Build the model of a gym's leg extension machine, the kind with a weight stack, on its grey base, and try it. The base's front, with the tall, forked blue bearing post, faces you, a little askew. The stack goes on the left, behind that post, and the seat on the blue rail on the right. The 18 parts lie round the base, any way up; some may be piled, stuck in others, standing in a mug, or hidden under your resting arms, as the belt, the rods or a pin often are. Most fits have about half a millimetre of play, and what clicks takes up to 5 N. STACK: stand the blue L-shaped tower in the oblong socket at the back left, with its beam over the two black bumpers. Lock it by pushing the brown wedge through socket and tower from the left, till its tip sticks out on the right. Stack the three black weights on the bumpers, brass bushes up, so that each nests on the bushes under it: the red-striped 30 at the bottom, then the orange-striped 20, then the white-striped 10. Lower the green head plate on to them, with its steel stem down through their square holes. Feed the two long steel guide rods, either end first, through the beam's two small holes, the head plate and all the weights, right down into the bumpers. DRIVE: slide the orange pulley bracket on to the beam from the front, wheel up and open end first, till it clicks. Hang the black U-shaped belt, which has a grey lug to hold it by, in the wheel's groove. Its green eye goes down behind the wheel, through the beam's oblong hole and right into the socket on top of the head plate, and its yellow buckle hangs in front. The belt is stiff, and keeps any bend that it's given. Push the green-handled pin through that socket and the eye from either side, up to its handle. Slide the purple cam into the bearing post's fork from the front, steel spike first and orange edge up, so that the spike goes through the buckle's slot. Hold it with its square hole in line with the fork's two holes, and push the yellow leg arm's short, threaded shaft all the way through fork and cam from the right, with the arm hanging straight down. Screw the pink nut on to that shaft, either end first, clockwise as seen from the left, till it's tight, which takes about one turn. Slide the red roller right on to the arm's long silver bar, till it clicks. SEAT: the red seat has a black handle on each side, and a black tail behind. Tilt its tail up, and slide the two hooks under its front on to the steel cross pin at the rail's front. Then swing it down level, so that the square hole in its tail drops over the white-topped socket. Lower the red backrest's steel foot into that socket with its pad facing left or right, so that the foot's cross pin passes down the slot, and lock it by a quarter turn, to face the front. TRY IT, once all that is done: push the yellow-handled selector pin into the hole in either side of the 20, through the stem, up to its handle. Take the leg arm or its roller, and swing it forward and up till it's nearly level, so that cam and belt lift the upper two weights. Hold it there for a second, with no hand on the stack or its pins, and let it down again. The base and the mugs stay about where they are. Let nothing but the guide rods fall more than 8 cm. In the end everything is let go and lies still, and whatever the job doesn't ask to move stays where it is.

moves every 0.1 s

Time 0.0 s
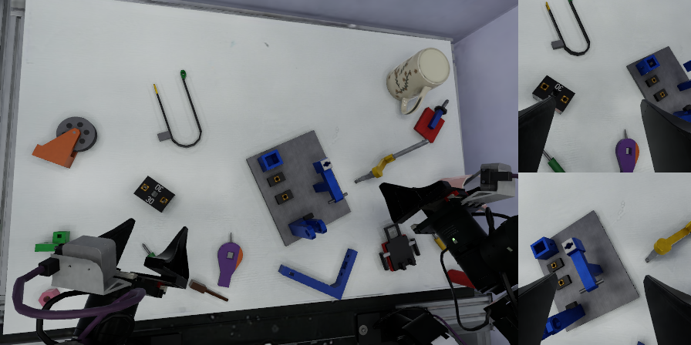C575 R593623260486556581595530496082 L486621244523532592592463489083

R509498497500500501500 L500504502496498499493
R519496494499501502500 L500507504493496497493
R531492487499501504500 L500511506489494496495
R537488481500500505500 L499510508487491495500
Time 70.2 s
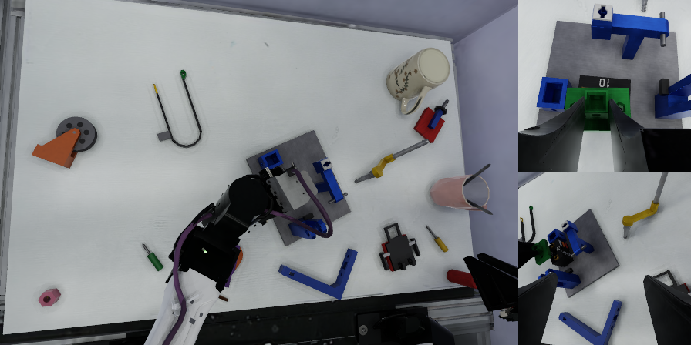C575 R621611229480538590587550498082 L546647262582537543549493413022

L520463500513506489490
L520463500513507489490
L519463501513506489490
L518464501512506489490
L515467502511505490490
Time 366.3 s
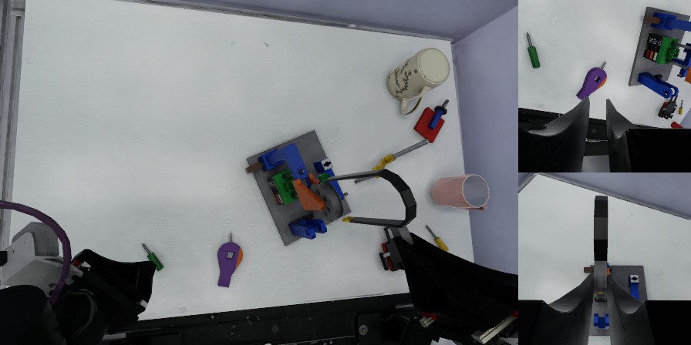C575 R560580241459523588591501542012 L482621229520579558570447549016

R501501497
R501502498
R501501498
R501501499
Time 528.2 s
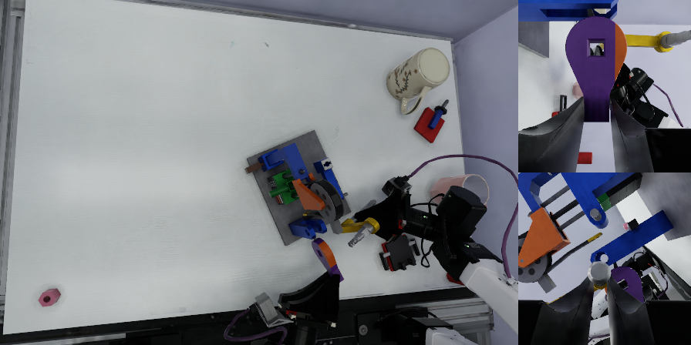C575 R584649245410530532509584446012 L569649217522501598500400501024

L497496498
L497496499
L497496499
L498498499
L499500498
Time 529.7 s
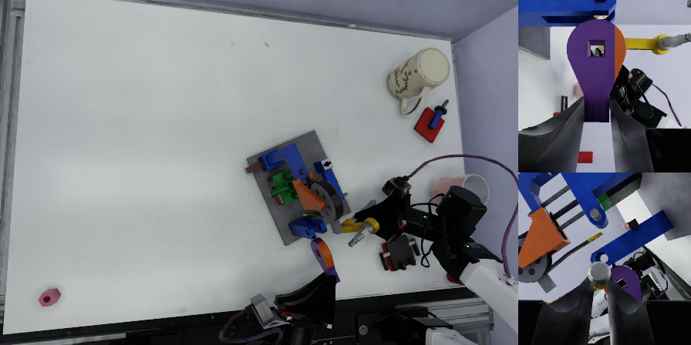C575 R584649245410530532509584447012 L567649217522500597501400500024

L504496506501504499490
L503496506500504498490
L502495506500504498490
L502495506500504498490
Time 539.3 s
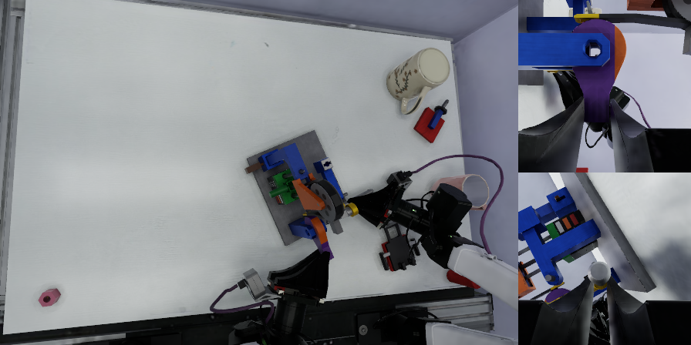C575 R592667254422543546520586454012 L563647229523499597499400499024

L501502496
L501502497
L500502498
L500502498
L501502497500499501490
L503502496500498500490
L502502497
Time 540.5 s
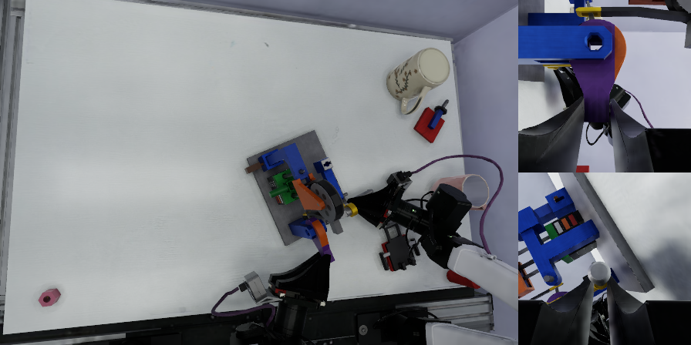C575 R592668254422543546521586454012 L564648227522499597499400499024

L500500502
hold
hold
hold
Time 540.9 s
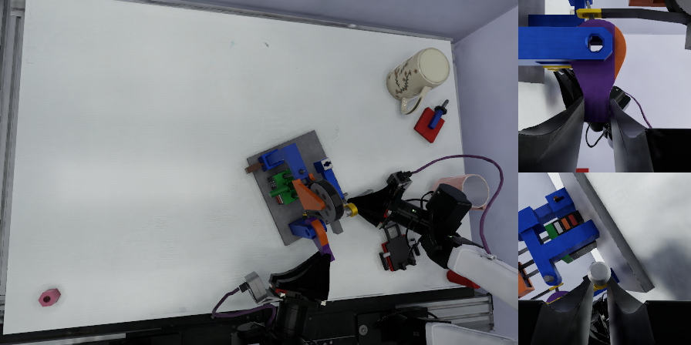C575 R592668254422543546521586454012 L564648228521499598499400499024

hold
R496500498
R493499497
R490499496
R490498498
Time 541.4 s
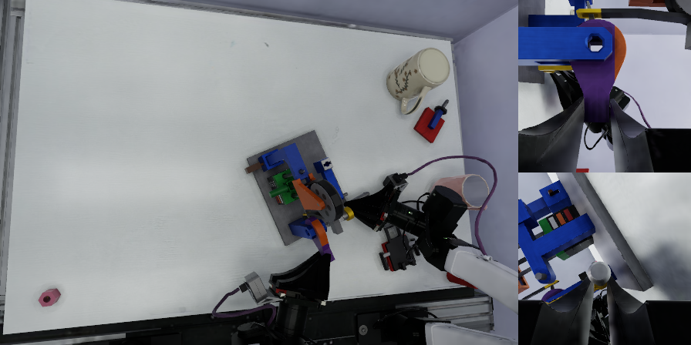C575 R589668252421543544521586454012 L564648228521499598499400499024

R493497500
R494496501
R494496500
R494496500
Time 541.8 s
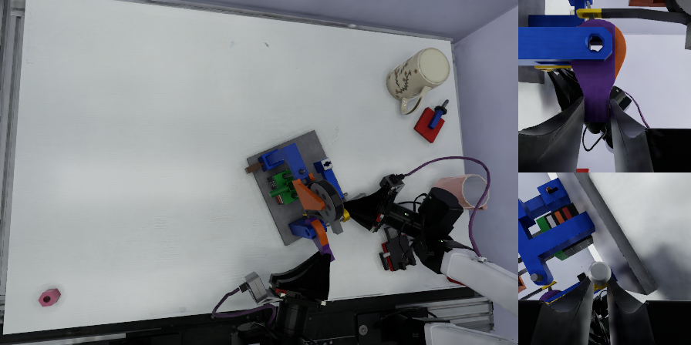C575 R588669251421543545522587455012 L564648228521499598499400499024

R494495499
R494496499
R494496499
R494497500
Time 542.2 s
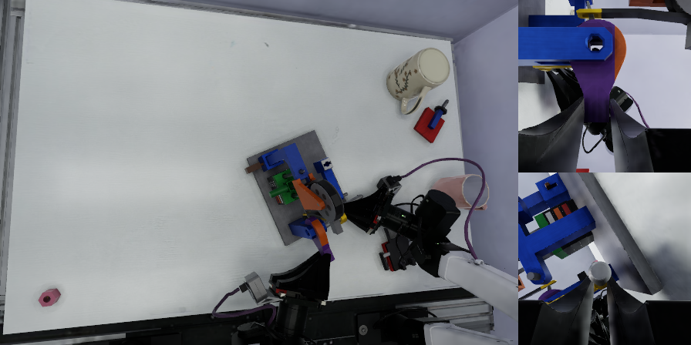C575 R585668250421543544521586454012 L564648228521499598499400499024

R496497501
R499497502
R501497502
R501497503
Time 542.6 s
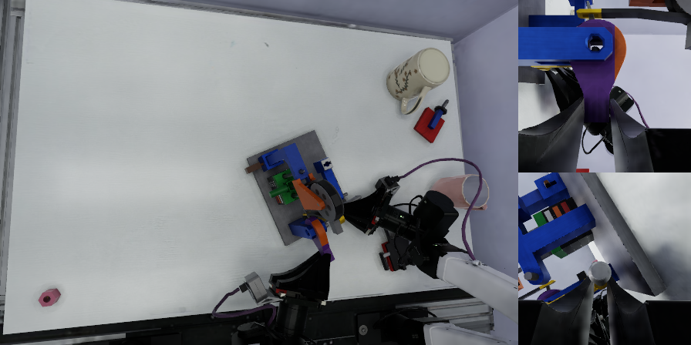C575 R584668250421542544521587454012 L564648228521499598499400499024

R501497503
R501497503
R501497502
R501497502
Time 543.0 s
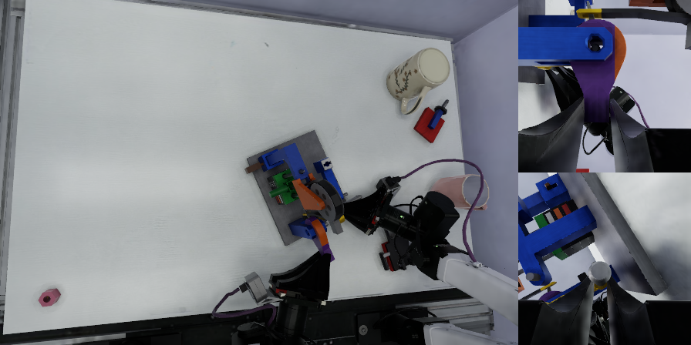C575 R584668250422543546521586454012 L564648228521499598499400499024

R501498501
hold
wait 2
R498500500
R496499499
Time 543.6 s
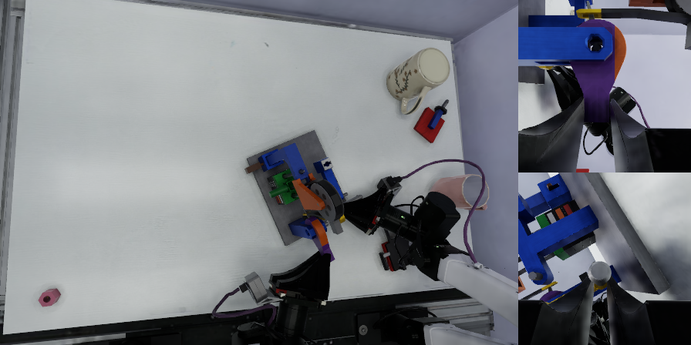C575 R584668250422543546521586454012 L564648228521499598499400499024

R494499498
R493499497
R493499498
R493498499
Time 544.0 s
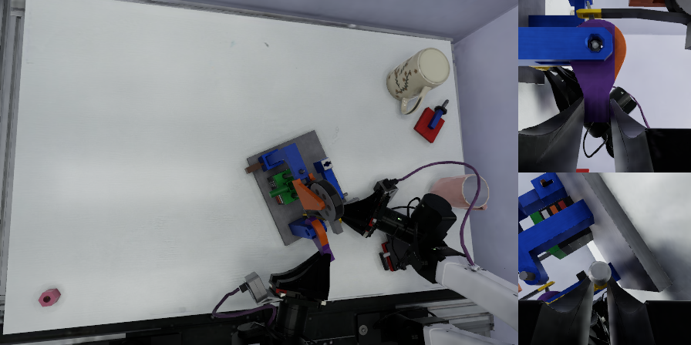C575 R582668249422544545521585452012 L564648228521499598499400499024

R493497500503500501490
R492496500504499500490
R491496499504499500490
R489496498504498500490
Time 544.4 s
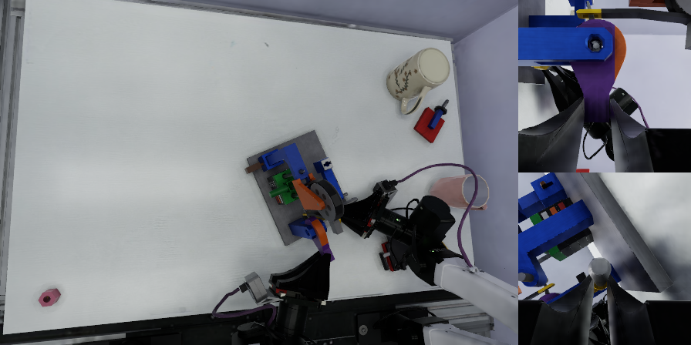C575 R582668249424545546520585451012 L564648228521499598499400499024

R488496496504497501490
R486495495504496501490
R487495494504495502490
R488494494504495502490
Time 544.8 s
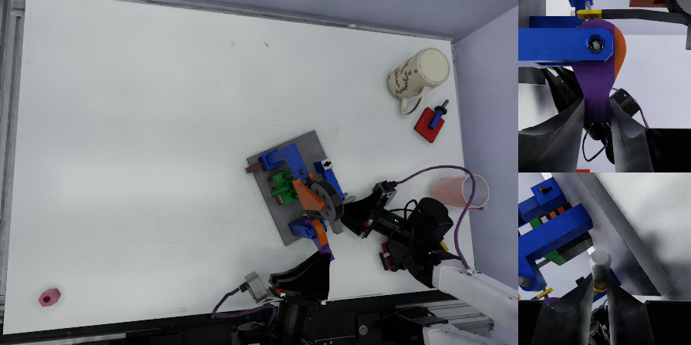C575 R581669249426546548520585451012 L564648228521499598500400499024

R489494493504494503490
R489494493503493503490
R489493493503493503490
R489493493503493503490
R489494493503493503490
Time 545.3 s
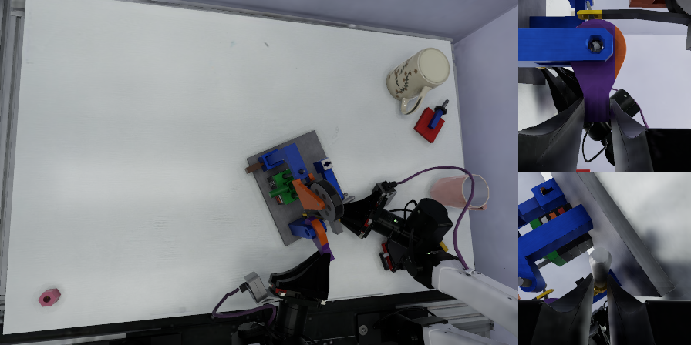C575 R581669249426546549520585451012 L564648228521499598500400499024

R490493493503493503490
R491493493503493503490
R491493493503493503490
R491493493503493503490
R491493493503493503490
R491493493503493503490
R491493493503493503490
R491493493503494503490
R491493493503494503490
R491493493503493503490
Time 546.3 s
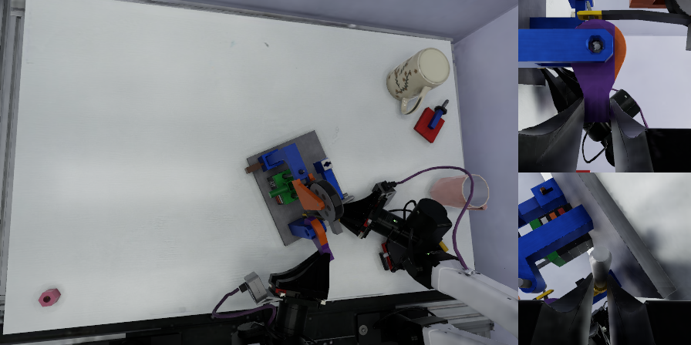C575 R581669249426546549520585451012 L564648228520499598500400499024

R492494493503493503490
R492493493503493503490
R495493495503495502490
R498494496503497501490
R500493497504498501490
R502494498504499500490
R504494499504500499490
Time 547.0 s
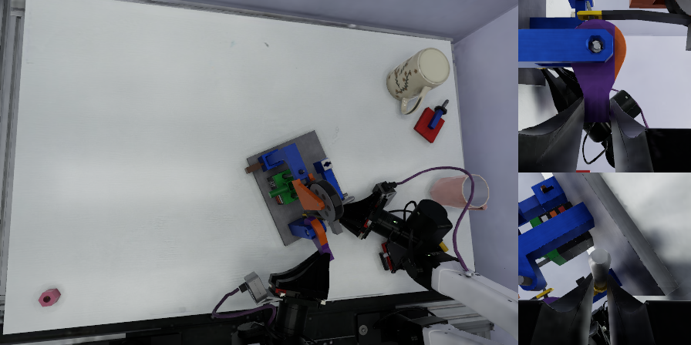C575 R580668249426546549521585452012 L564648228520499598500400499024

R506495501503501499490
R510497503503503498490
R512498505502505498490
R512499505501505498490
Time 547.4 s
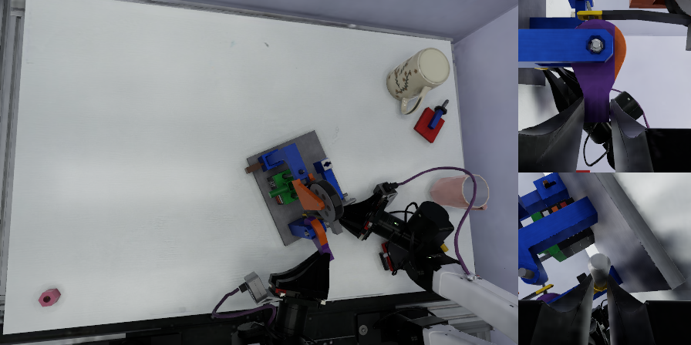C575 R580668248426545550521586454012 L564648228520499598500400499024

R511499505501505498490
R510500505500504498490
R510500505500504499490
R510500505500504499490
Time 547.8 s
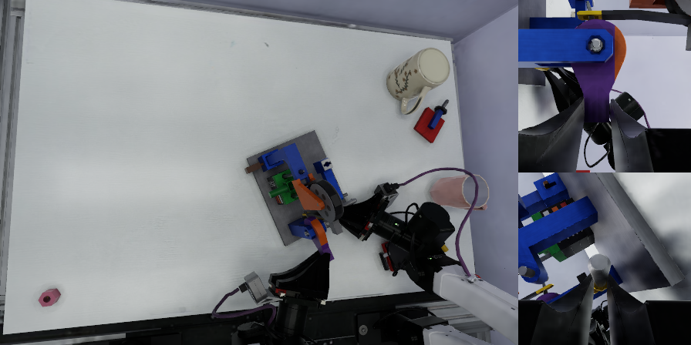C575 R580667248426545550522586454012 L564648228520499598500400499024

R510500506501504499490
R509500505501503499490
R507500504500503499490
R504501503
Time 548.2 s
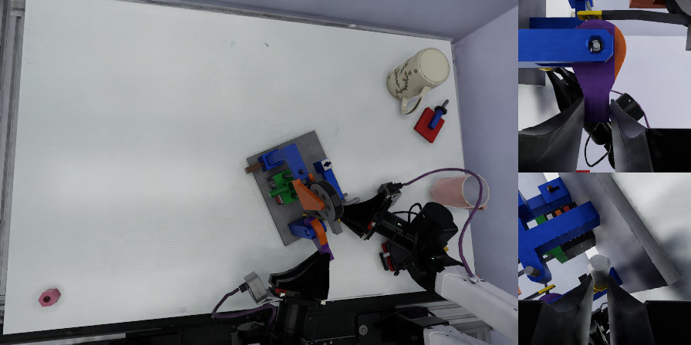C575 R582667249427545552522587455012 L564648228520499598500400499024

R502501502
R502501502
R501501502
R501501502
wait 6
R500500502500500501490
R500499502500499502490
R498499501500498502490
R496498500500497503490
R494498500500497503490
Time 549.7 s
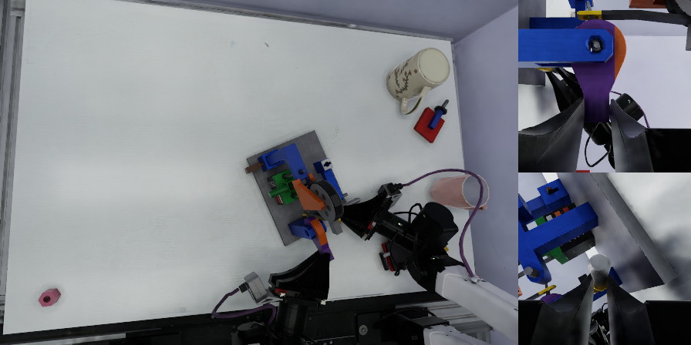C575 R582667249428546552521586453012 L564648228520499598500400499024

R493498501500497502490
R493499500501497502490
R494499501501497502490
R494499500501497502490
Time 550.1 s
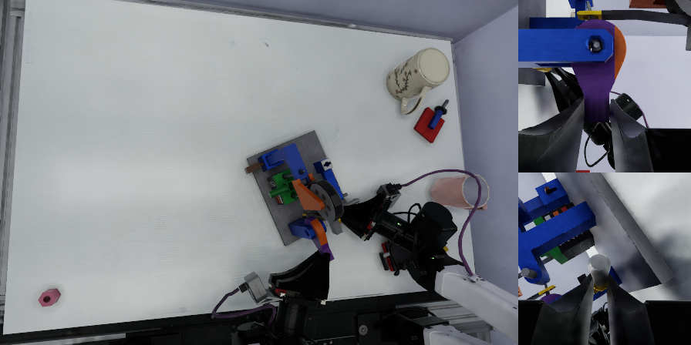C575 R582668249427546551520585452012 L564648228520499598500400499024

R495498498502498501490
R494496500503498501490
R494495500503497501490
R492496500503497501490
R491496499503497501490
R491497499503497501490
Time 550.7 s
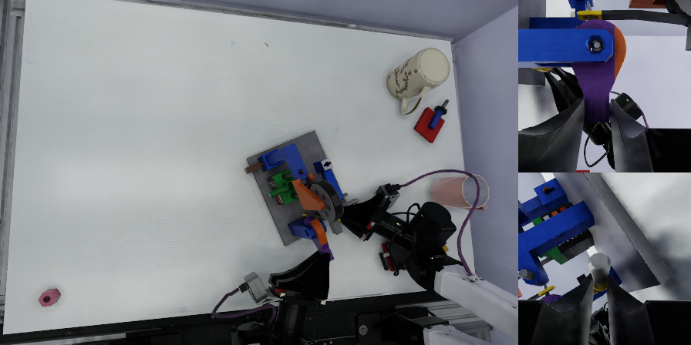C575 R582668248427546551520585451012 L564648228520499598500400499024

R492496499503497501490
R493496499504497501490
R493496499504497501490
R493496499504497501490
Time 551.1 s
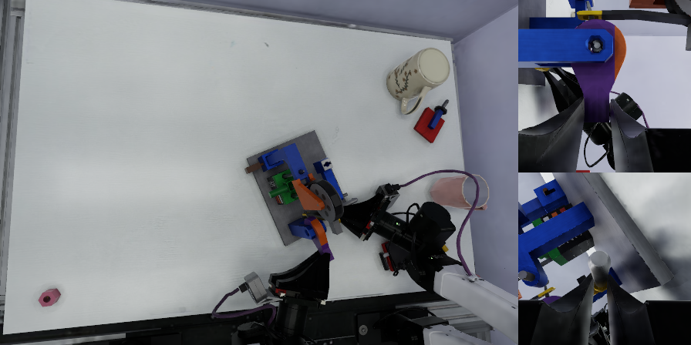C575 R582668249428547551520585451012 L564648228520499598500400499024

R493496499504497501490
R494496498503497501490
R495497497502497502490
R497497497501497502490
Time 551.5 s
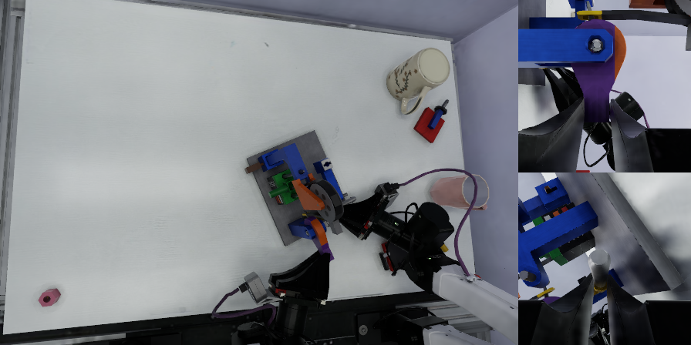C575 R580668249428546552521586453012 L564648228520499598499400499024

R498498497501498502490
R498498497
R499498497
R499498497
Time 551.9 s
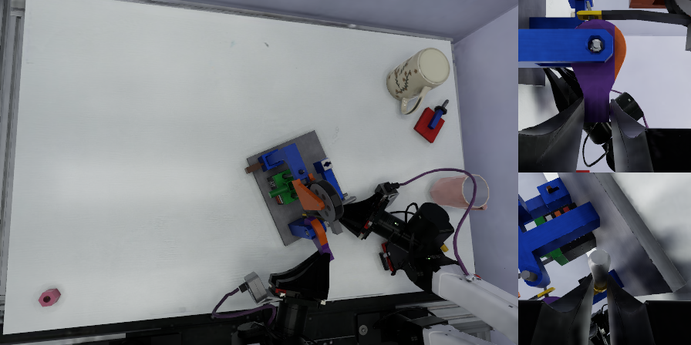C575 R580668249427545552521587454012 L564648228520499598499400499024

R498498496
R499498496
R499498497
R499498498
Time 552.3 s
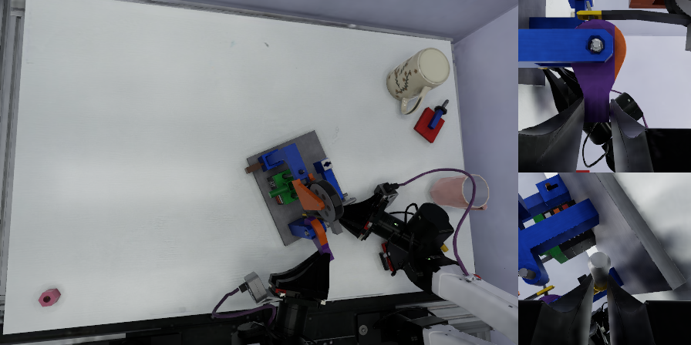C575 R580667249427545551521587454012 L564648228520499598499400499024

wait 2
R499498499500500500490
R498498498501502499490
R497497498500502499490
R496497498499502498490
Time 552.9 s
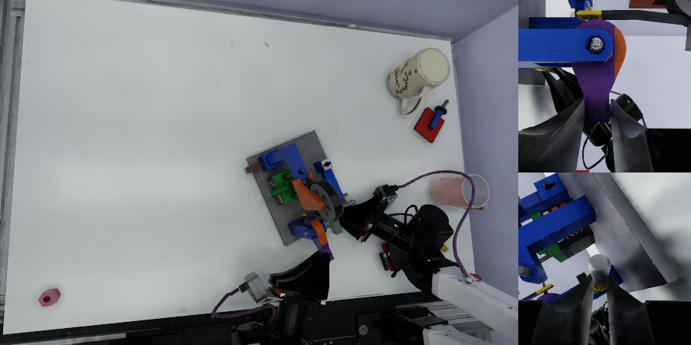C575 R580668248427545551520586452012 L564648228520499598499400499024

R496496501502501498490
R495497501503501499490
R495497502505500500490
R494496502506500500490
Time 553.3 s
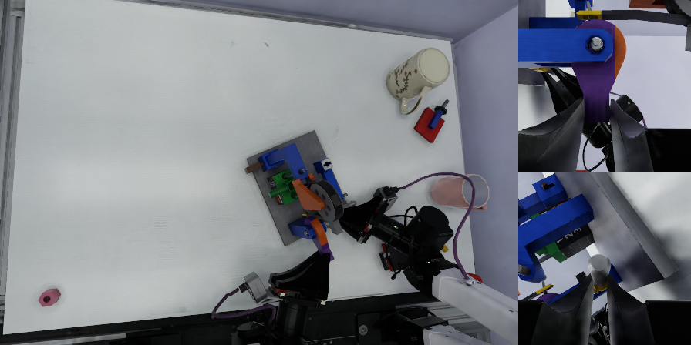C575 R580668247427546552519585451012 L564648228520499598499400499024

R493496503505500499490
R492495503504499498490
R492497503504499498490
R492498503504499498490
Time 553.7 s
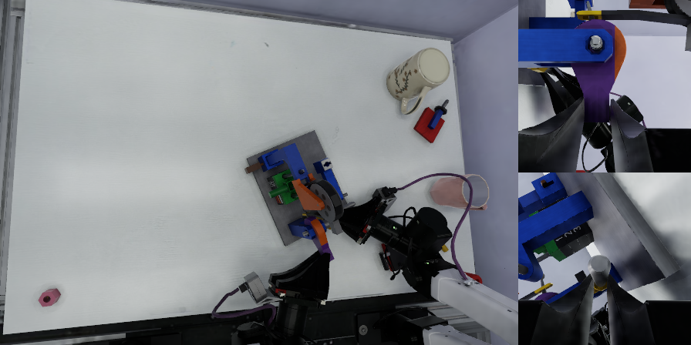C575 R579668247427545551519585451012 L564648228520499598499400499024

R494497502504500498490
R496497502504500498490
R494497502504500498490
R493497503504500498490
R493496503504500498490
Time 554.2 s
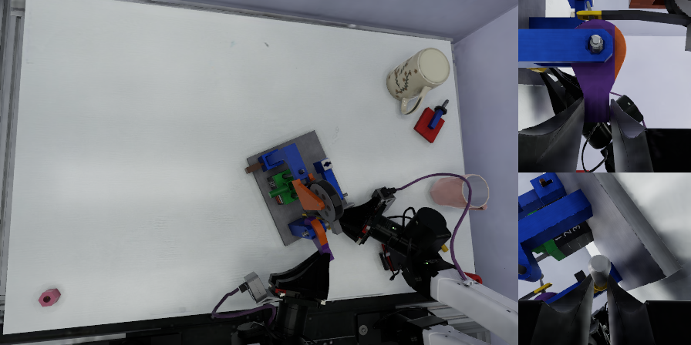C575 R579668246427546551519585451012 L564648228520499598499400499024

R493496503504500498490
R493496503505500498490
R494496503505500498490
R494496503505500498490
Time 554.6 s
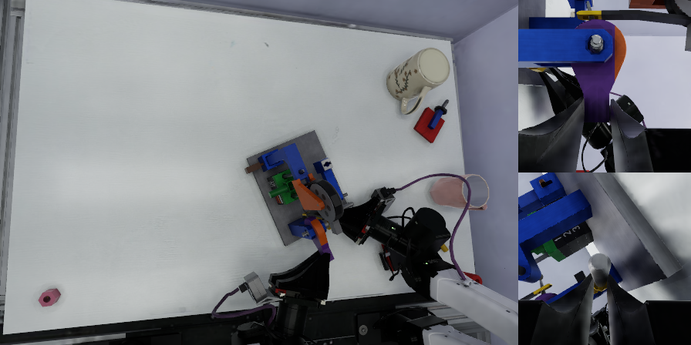C575 R579668246427546551519585451012 L564648228520499598499400499024

R494496503505500498490
R495496503504500498490
R495496502504500499490
R496496501503499499490
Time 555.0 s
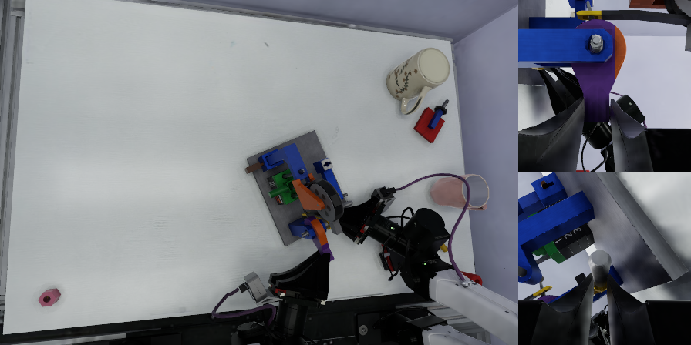C575 R578668247428546552519585452012 L564648228520499598499400499024

R497496501503499499490
R497496501503499499490
R496496501503499499490
R496496501503499499490
R497496501503499500490
